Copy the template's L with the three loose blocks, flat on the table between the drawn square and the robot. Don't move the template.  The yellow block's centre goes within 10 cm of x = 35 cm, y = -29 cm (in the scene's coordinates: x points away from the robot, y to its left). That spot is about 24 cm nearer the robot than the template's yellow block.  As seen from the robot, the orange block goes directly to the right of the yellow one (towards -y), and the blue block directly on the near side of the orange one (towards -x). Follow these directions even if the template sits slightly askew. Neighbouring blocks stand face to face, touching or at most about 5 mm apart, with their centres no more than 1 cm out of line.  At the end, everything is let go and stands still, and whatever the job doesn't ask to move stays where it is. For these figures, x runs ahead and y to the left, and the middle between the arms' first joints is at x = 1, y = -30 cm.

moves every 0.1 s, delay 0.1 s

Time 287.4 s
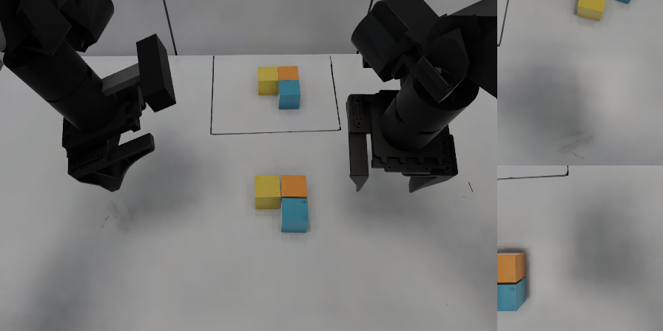C555 R544615313502596529600499497067 L453611320527596506525499403066

R503498493
R503498494
R502498495
R501498497
hold
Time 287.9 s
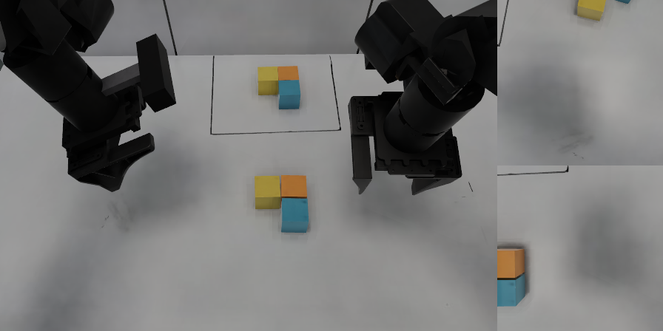C555 R545614312501596529600499497067 L453611320527596506525499403066

hold
hold
hold
hold
hold
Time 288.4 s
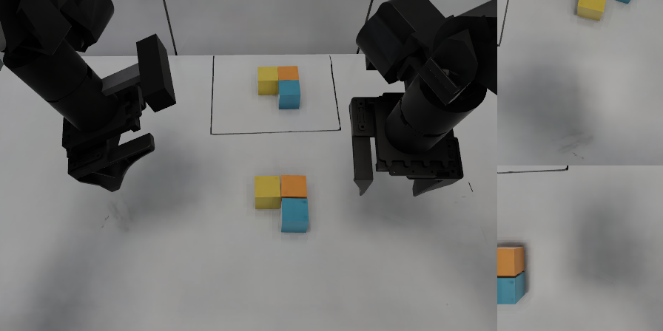C555 R545614311501596528600499497067 L453611320527596506525499403066

hold
hold
hold
hold
hold
